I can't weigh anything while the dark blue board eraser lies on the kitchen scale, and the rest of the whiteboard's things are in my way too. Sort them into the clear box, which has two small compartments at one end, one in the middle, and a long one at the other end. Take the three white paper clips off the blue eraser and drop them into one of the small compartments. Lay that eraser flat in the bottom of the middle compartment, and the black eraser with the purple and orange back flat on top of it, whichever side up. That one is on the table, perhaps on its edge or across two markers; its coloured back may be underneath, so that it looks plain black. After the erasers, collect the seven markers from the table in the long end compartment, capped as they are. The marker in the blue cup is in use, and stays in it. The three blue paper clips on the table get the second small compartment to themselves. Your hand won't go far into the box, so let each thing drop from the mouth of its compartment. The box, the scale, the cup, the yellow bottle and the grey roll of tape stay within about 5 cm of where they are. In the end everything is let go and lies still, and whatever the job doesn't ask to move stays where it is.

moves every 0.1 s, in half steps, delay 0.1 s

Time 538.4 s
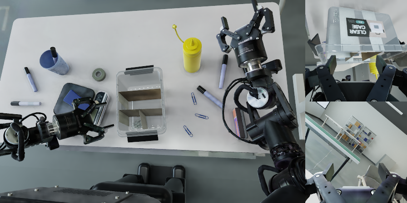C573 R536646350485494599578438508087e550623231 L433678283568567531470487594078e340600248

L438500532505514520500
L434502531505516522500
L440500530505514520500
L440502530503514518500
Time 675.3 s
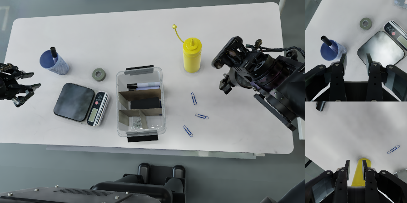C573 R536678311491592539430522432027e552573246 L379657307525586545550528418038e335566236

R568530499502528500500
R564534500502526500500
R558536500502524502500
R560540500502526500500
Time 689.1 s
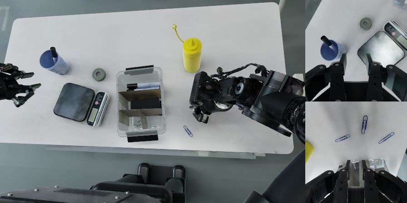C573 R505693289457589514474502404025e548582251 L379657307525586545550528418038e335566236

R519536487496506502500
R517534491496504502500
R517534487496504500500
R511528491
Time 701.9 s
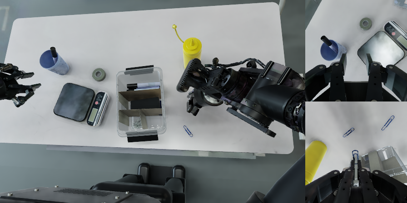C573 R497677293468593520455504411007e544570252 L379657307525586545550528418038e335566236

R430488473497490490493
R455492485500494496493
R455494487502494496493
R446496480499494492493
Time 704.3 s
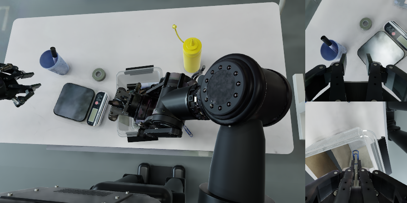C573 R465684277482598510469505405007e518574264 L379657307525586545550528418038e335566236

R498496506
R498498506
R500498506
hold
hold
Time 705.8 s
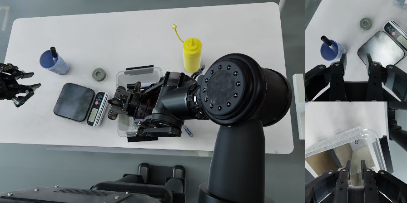C573 R465683278483598511469505405023e518574264 L379657307525586545550528418038e335566236

hold
R502492500
R502484500
R518472497502506502500
R534466496504514504500
R556474494507522508500
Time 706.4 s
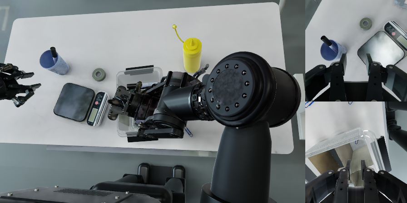C573 R469679277482598513465506407023e522571262 L379657307525586545550528418038e335566236

R570484493507526508500
R559494490502522504500
R557502490502522506500
R567508489507526510500
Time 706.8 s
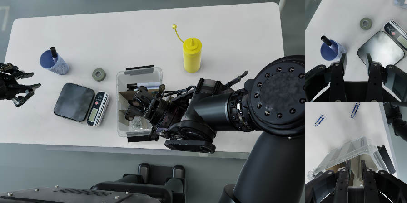C573 R479676276480596521451508413023e533569258 L379657307525586545550528418038e335566236

R559510488505524508500
R549526487503524508500
R549544491505528510500
R543540485501522508500
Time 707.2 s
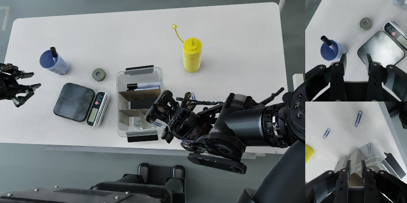C573 R490680276478593529435509424023e543573254 L379657307525586545550528418038e335566236

R533546486501520508500
R530554492503522510500e514544497
R535558488501522508500
R521534491500512504500
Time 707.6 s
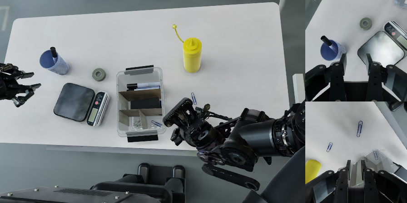C573 R496689274476591535425505434023e547580252 L379657307525586545550528418038e335566236

R516528493500510502500
R516528497502510504500
R516530493500508504500
R513526491498508504500
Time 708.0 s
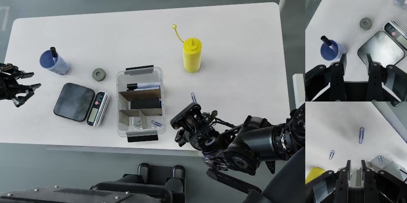C573 R498694274476590537421504439023e548585251 L379657307525586545550528418038e335566236

R512522495500506502500
R510518495500506502500e494510504
R508512495e492504507
R504512496
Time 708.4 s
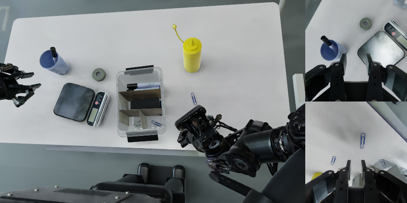C573 R500698273476589538418503442023e548588251 L379657307525586545550528418038e335566236

R504514500500502502500
R506518496
R504512494
R502506494
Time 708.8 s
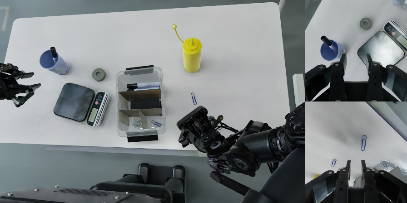C573 R500700274476589539418502443023e548590251 L379657307525586545550528418038e335566236

R502502496
R502502496
R502502496
hold
R495522492
R491538491
R491532491
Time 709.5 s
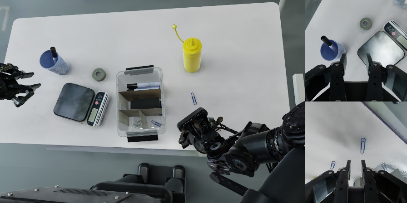C573 R500704272476589538418502443023e547592252 L379657307525586545550528418038e335566236

R492524495
R492524497
R492524495
R492518497
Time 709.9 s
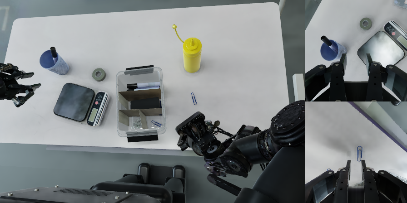C573 R499708271476589538418502443023e545597252 L379657307525586545550528418038e335566236

R494514498
R494514500
R494514498e483512509
R496510498e483506509
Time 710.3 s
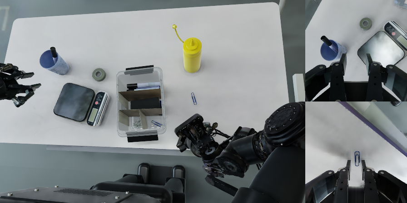C573 R497711271475589538418502443023e543600253 L379657307525586545550528418038e335566236

R498508498
R496506502
R498506500
hold
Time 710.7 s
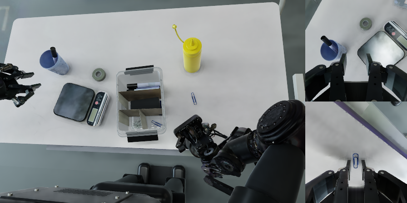C573 R497712271475589539418502443023e541601254 L379657307525586545550528418038e335566236

hold
hold
R500502498500502500477
R500502498500502500477
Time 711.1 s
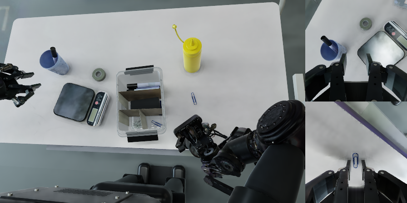C573 R496712271475589539418502443014e541601254 L379657307525586545550528418038e335566236

R504502500500500498486
R504502500500500498493
R504502500500500498493
R504502500500500498493
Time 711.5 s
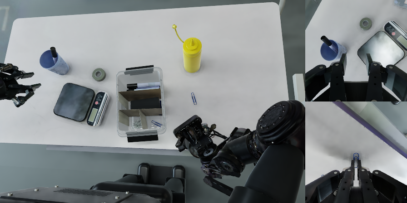C573 R496712271475589539418502443008e542601254 L379657307525586545550528418038e335566236

R504502500
R504502500
R504502500
R504502500
R504502500
R504502500
R504502500
R504502500
R504492500
R502482500
R496452504498500498493
R492428507496498496493
R483404513494496496493
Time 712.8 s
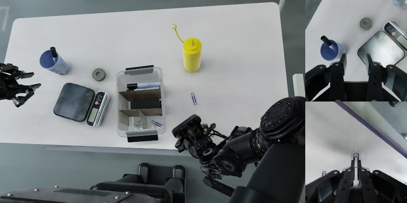C573 R496705269477590536418502443008e542593255 L379657307525586545550528418038e335566236

R475392516492494497493
R469382520492492497493e484380503
R469382520492492497493e476376496
R465390522494490494493
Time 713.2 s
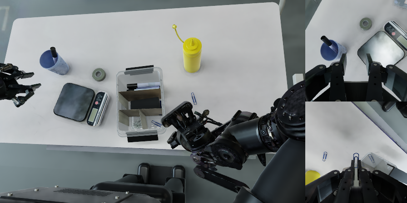C573 R491684270479594526420499440008e540574255 L379657307525586545550528418038e335566236

R457398523494492494493
R442438526492492497493
R428474529492492497493
R447494520496494498493e441488522
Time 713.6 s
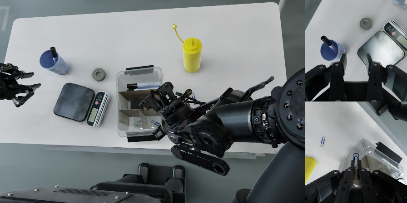C573 R481671274481596518423497436008e533562256 L379657307525586545550528418038e335566236

R453518515496494498493e441506524
R461536515494494496493
R459540511494494498493
R470528504
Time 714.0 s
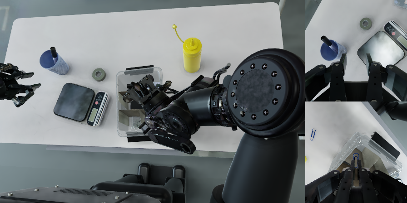C573 R473676278482597515425496434008e523564260 L379657307525586545550528418038e335566236

R480526501496498498493
R484526501
R486524501
R488520499498500500493
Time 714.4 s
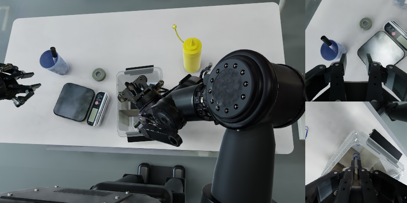C573 R470681278482598513426495433008e518569263 L379657307525586545550528418038e335566236

R490518501
R492516501498498500493
R494510500
R498510500
